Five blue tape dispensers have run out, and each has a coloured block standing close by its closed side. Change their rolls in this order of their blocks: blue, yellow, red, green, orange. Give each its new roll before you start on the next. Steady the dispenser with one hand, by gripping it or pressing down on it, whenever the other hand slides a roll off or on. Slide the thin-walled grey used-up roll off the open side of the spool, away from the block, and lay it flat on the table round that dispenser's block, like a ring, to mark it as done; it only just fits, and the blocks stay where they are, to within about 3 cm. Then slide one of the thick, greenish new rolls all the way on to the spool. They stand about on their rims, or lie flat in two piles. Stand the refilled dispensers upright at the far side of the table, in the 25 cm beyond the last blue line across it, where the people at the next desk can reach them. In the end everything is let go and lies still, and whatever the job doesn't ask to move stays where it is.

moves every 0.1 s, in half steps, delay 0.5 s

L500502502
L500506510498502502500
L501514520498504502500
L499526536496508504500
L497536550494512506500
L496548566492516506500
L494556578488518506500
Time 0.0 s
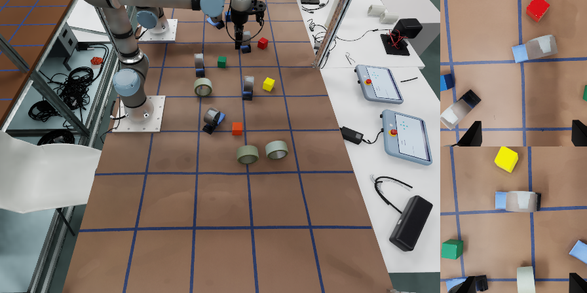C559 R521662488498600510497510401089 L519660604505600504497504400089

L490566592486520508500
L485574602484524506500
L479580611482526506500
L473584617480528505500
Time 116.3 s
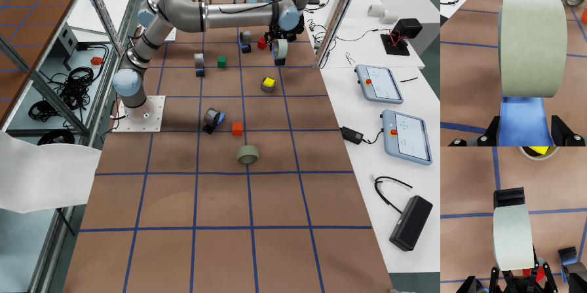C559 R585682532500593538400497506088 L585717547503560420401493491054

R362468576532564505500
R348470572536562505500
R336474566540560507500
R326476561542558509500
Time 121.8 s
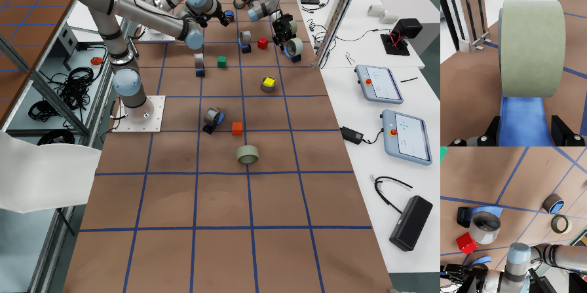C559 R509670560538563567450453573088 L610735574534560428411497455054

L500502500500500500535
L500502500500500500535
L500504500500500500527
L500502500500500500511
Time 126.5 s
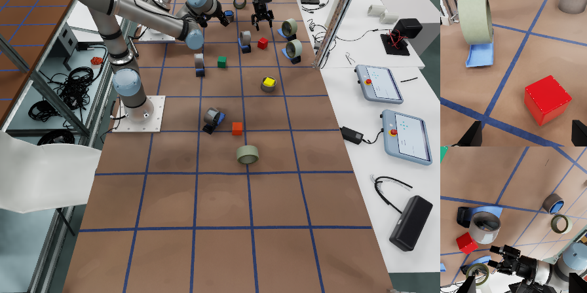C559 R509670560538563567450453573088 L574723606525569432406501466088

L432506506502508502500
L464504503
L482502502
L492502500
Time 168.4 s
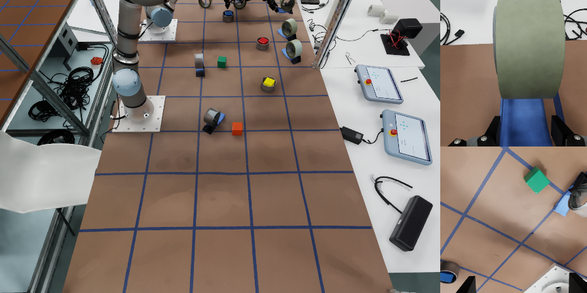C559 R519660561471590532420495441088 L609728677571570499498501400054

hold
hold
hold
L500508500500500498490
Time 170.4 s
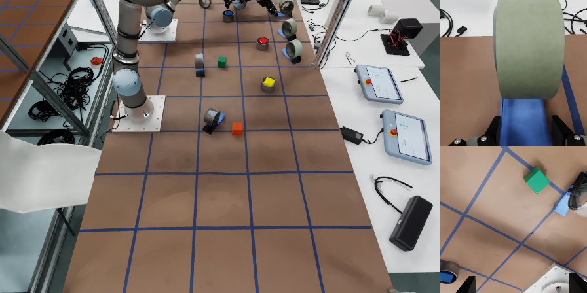C559 R519660561471590532420495441088 L610737678575566500500500400054

L500502500500500500511
L492494498
L484488498
L476482499
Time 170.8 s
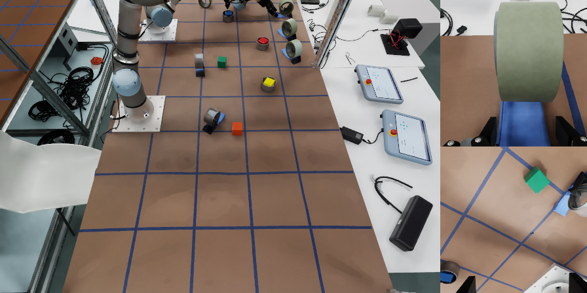C559 R519660561471590532420495441088 L610737678575566500500500400070

L472474499
L470470499
L470468499
L468468499
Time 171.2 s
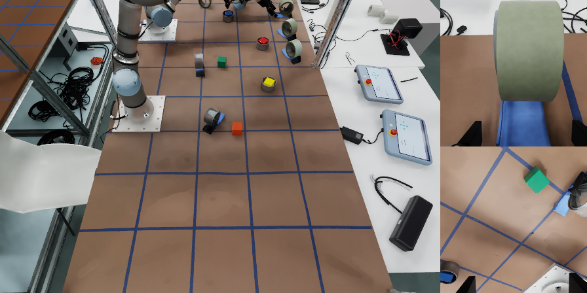C559 R519660561471590532420495441088 L609737678575566500500500400088

L468468501
L468468501
L468468501
L476474499
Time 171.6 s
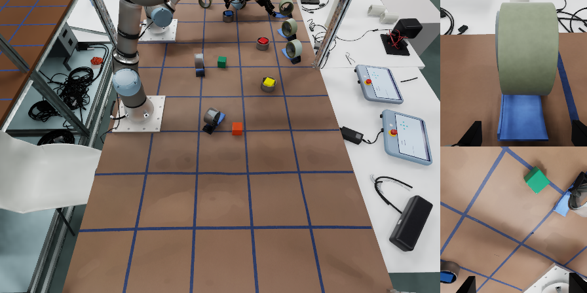C559 R519660561471590532420495441088 L606735678575566500500500400088

L482480498
L490486498
L494492498
L498494500
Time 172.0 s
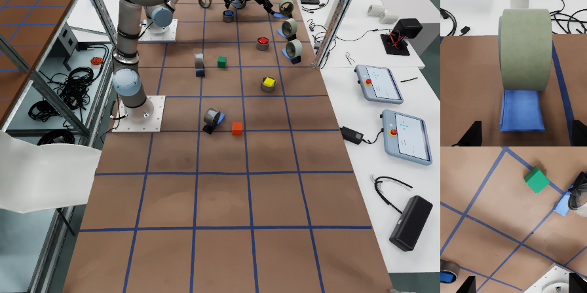C559 R519660561471590532420495441088 L603732678575566500500500400088

L498494500
L498496500
hold
hold
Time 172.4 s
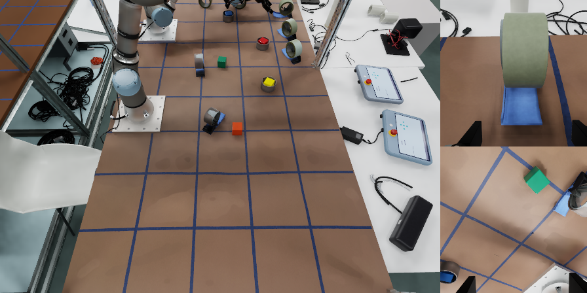C559 R519660561471590532420495441088 L600730678575566500500500400088

hold
hold
hold
R498504500498502500500
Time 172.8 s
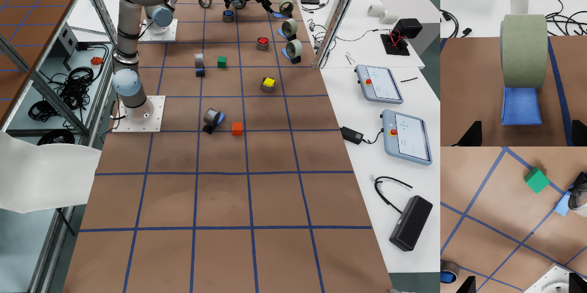C559 R519660561471590532420495441088 L600729678575566500500500400088

R488520504492504502500
R476546507482508506500
R458578511470510511500
R440608514456514515500
R422638514444518516500
R406658513432522514500
R394674509422524510500
R384682505414524504500
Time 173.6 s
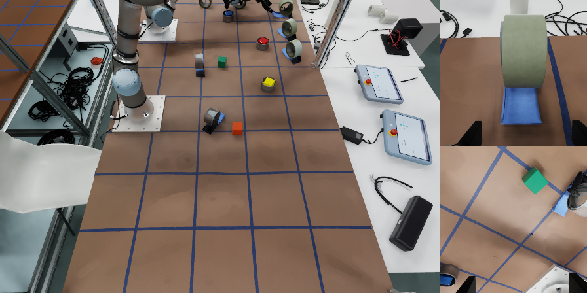C559 R518662562471591530419492442088 L600729678575566500500500400088

R378684497410524496500
R376682491406522487500
R376674485405520475500
R379664481409516464500
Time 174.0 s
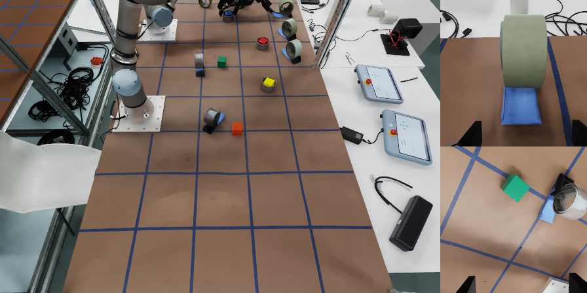C559 R508679564466594509416473453088 L600729678575566500500500400088

R387652477413512456500
R395636477421508450500
R407620476429504446500
R417604478438500444500
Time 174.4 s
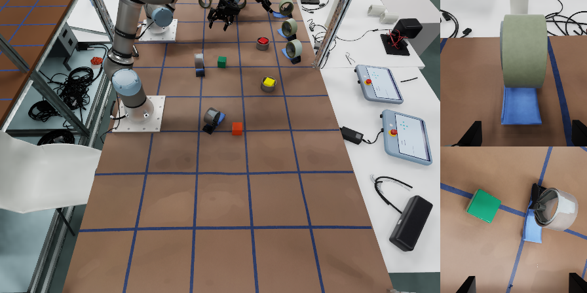C559 R496698564466592481412461472088 L600729678575566500500500400088

R429588482449496445500
R442572486459494451500
R456556489469494459500
R468540493479494469500
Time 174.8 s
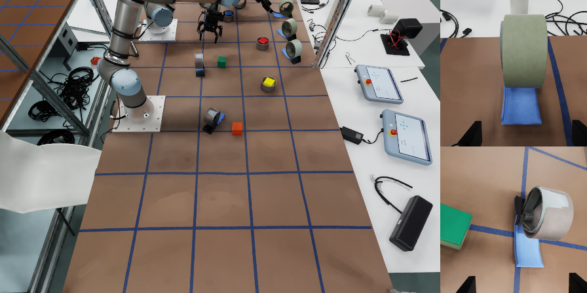C559 R482716561478584450405469490088 L600729678575566500500500400088

R480526495485496480500
R488516496492498488500
R494510496496498494500
R496506496
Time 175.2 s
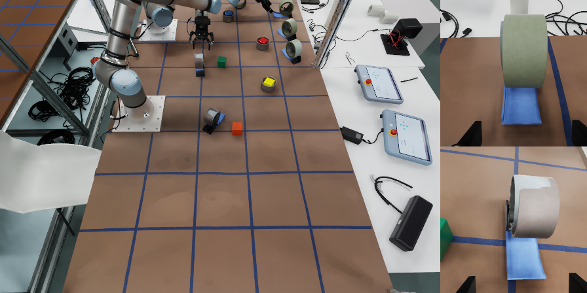C559 R473727559496573432401489495088 L600729678575566500500500400088

R498504498
R498504498
hold
hold
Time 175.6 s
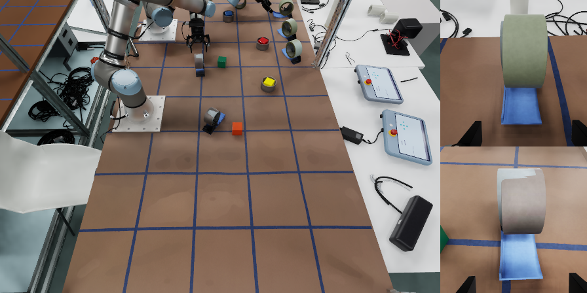C559 R470731559505568427400499493088 L600729678575566500500500400088

hold
hold
hold
hold
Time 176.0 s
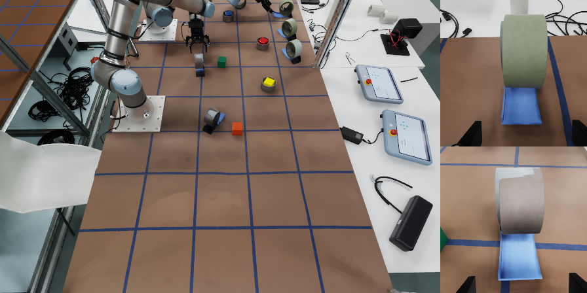C559 R470731558506567426400500493088 L600729678575566500500500400088

R502506492
R504512484
R503520478500502500500
R505524472
R505524472
R505522472
R503520472
R503520474
R503518476
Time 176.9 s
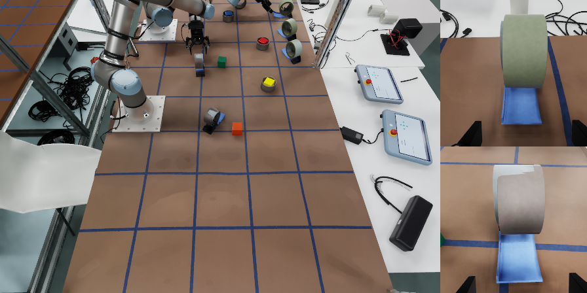C559 R469733557505567426400500493088 L600729678575566500500500400088

R503516478
R504510484
R504508488
R504504492500500500460
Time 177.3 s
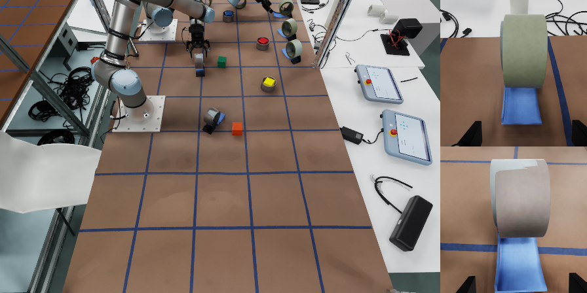C559 R470736553505567426400500493088 L600729678575566500500500400088

R502502494500500500460
R502500496500500500460
hold
R502500498502500500460
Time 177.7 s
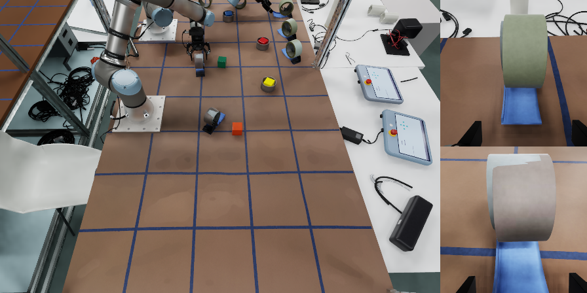C559 R470739551505567426400500493088 L600729678575566500500500400088

R502500498502500500460
R502498498502500500460
R502498500500502500460
R500488500500502500460
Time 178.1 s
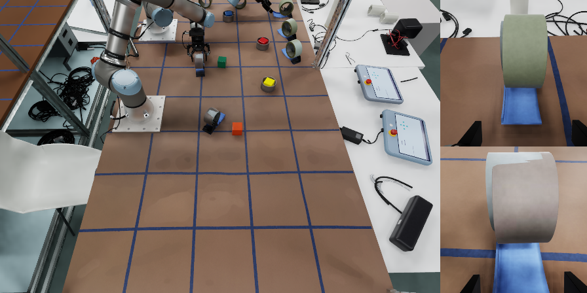C559 R470740550505567426400500493074 L600729678575566500500500400088

R500478502
R500468502
R500462502
R500460502
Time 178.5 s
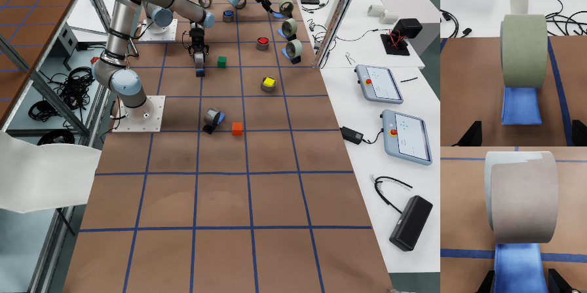C559 R470740550505567426400500493054 L600729678575566500500500400088

R500458502
R500468502
R500478502
R500486500
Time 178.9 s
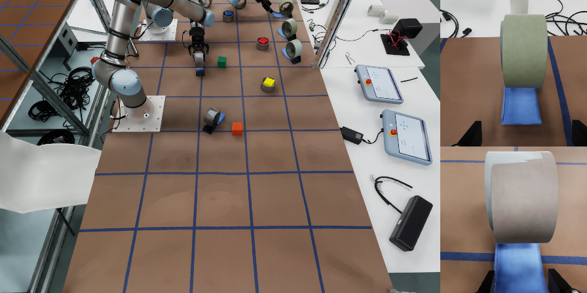C559 R470737550504567426400500494054 L600729678575566500500500400088

R498492500
R498496500
hold
hold
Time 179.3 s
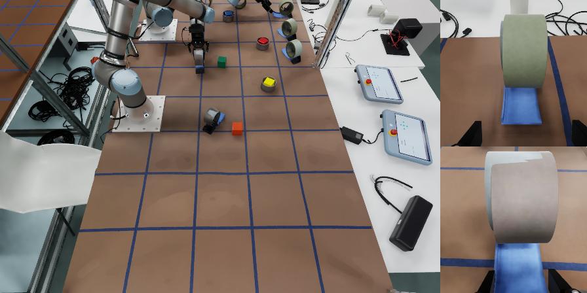C559 R470733550504567426400500494054 L600729678575566500500500400088

hold
hold
hold
hold
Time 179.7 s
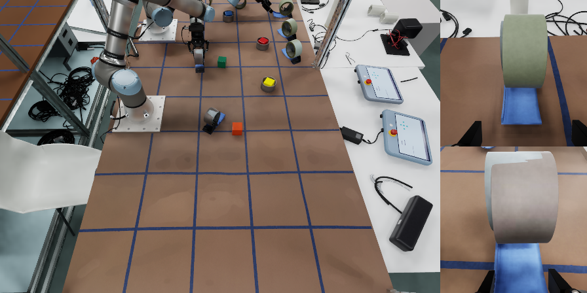C559 R470732550504567426400500494054 L600729678575566500500500400088

R504502494502506500490
R509500476506522500490
R519496451510550498490
R528488423516582498490
R535478401520616495490
R541466387522648495490
R549450385522674495490
R561434388520694497490
R575418396516706502490
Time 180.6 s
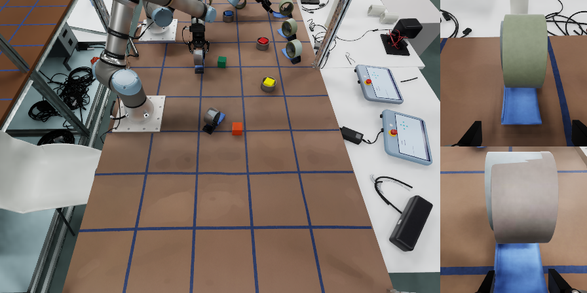C559 R471732547498569428400500503054 L600729678575566500500500400088

R593402403514712508490
R612390409512710514490
R626382413512702518490
R632380412513686522490
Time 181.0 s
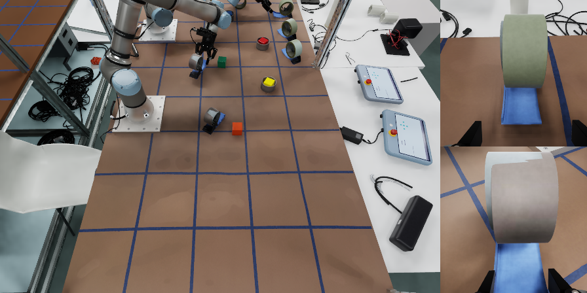C559 R476728535463575446417500556054 L600729678575566500500500400088

R630386414513664524490
R614400421513634522490
R588424436510598518490
R559450454508564512490
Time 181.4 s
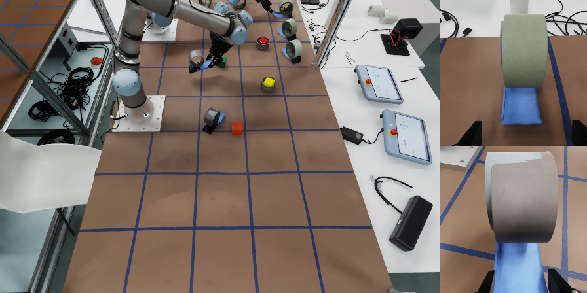C559 R486718523436577498489493599054 L600729678575566500500500400088

R533470473504536506490
R518484486502518504490
R508492492502510502490
R502496496
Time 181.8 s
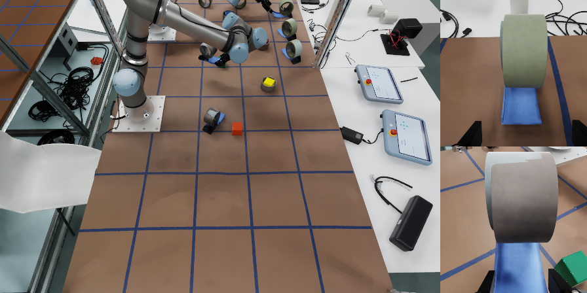C559 R501705513445570546556491582054 L600729678575566500500500400088

R500496498
hold
hold
hold
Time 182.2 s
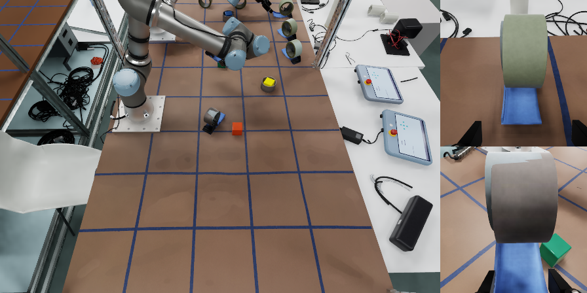C559 R506700509453567558572491569054 L600729678575566500500500400088

hold
hold
L502500494500502502500
L501500478496502504500
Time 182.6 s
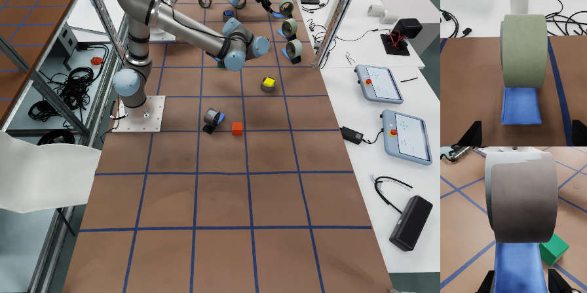C559 R507700509454566559573491567054 L600729678575566500500500400088

L503498452490506508500
L504496418482508512500
L501494382474510517500
L496492348467512523500
L487488314461514529500
L474484285455514535500
L459476257451514543500
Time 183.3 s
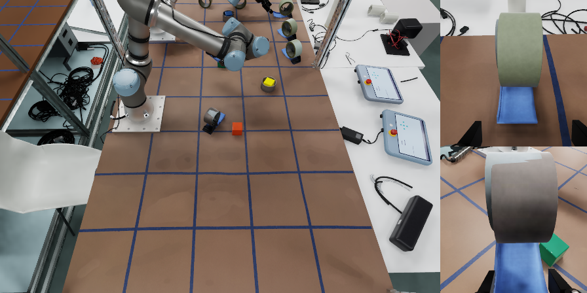C559 R506700509454566559574491567054 L600730676574567498499499400088

L441468235447514549500
L448472291459512539500
L430464280459512543500
L412456268459510549500
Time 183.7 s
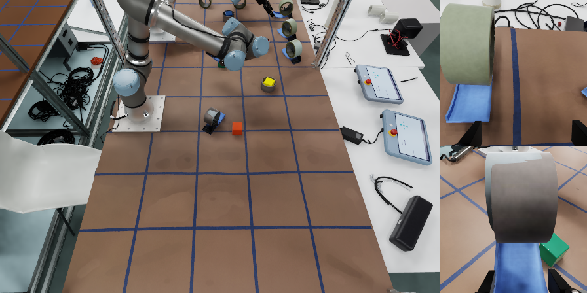C559 R506700509454566559573491567054 L600729659567573486495486401088

L385444243456510557500
L402452293465508549500
L382440283463508553500
L362430278464508559500
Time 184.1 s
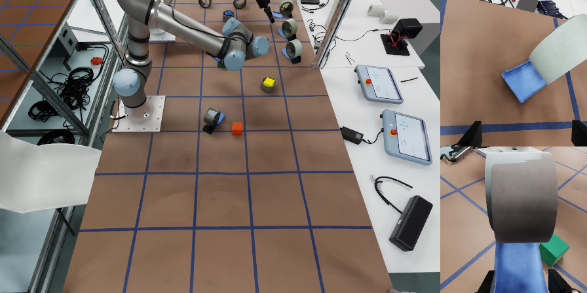C559 R506700509454566559573491567054 L593726628550579465494463407088

L385442323471506549500
L363430310471506555500
L341418302474504561500
L370432343479504549500
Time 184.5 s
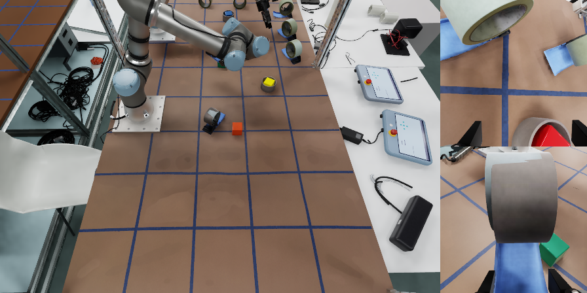C559 R506700509454566559573491567054 L583721603534581452499449414088

L347420334480504557500
L331410332482502561500
L311398325482502569500
L346416364487502554500
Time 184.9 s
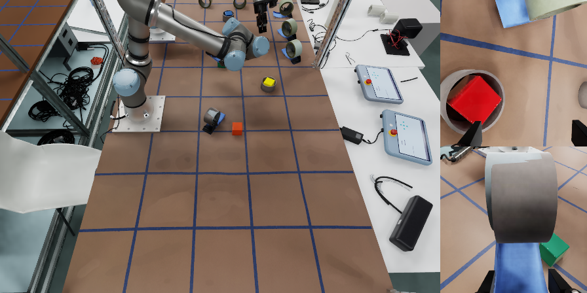C559 R506700509454566559573491567054 L568714580514579440509439421088

L340412368490502556500
L339410378492502556500
L331404381492502558500
L331402389494500556500
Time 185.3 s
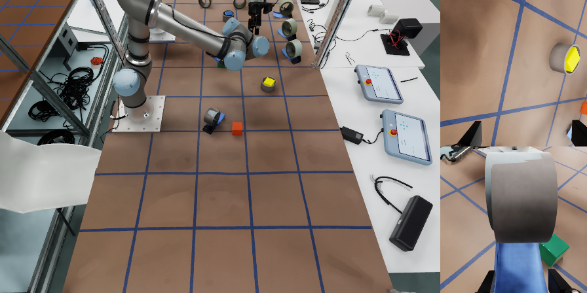C559 R506700509454566559573491567054 L549705559495574433523436427088

L341408402495500552500
L362418418499500546500
L386434437499500538500
L417452454501500528500
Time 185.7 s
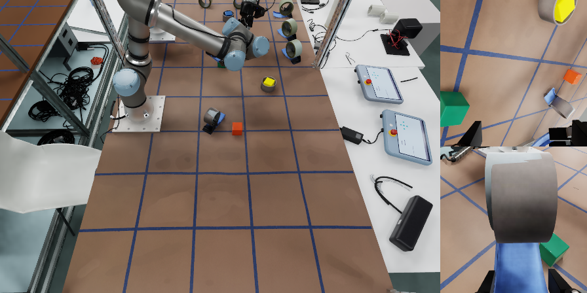C559 R506700509454566559573491567054 L529694542477567430538440430088

L447468471500500518500
L472480483500500510500
L486490490
L494494496
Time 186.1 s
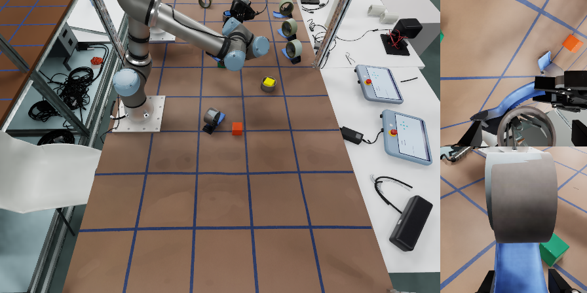C559 R506700509454566559573491567054 L510683530463559429550448431088

L498496498
hold
hold
hold
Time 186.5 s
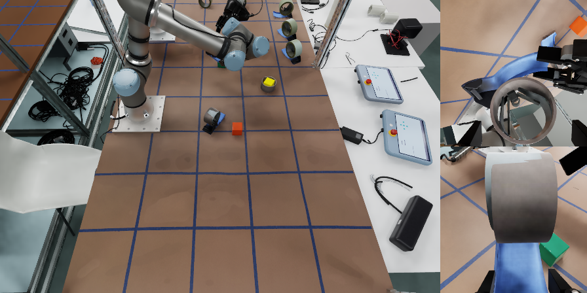C559 R506700509454566559573491567054 L502679526457556429555453431088

hold
hold
hold
L494508494
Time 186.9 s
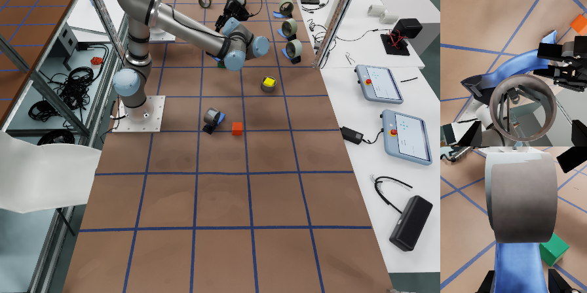C559 R506700509454566559573491567054 L501678526457555429555454431088

L488516488498498498500
L483520480
L481524476
L481524474
L481524474
L481522474
L481524474
L483524474
L483526474
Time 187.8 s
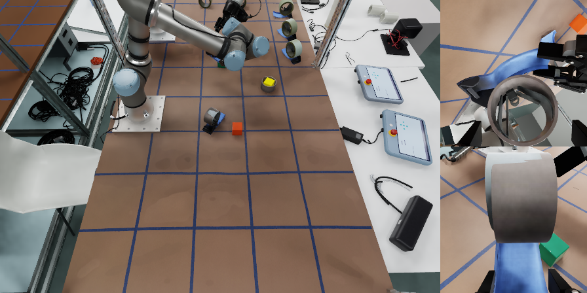C559 R506700509454566559573491567054 L500680524458555428555453431088

L483524474
L485522476
L488520482
L490518486
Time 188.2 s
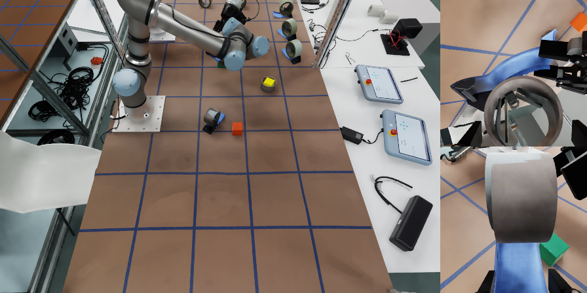C559 R506700509454566559573491567054 L498682521458555428555452432088

L492514490
L494512492
L494510494
L496508496
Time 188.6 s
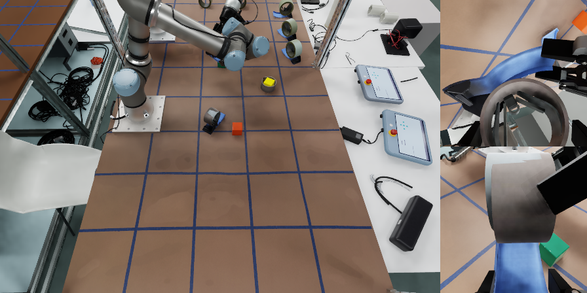C559 R506700509454566559573491567054 L496684517458555428555452432088

L496508498500500502460
L496508498500500502460
L498508498500500502460
L498506498
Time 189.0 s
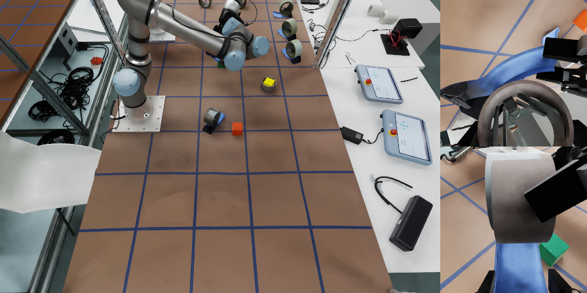C559 R506700509454566559573491567054 L496685516458555428555452432088

L498506498500500500460
L498506498500502500460
L498504498500502500460
hold
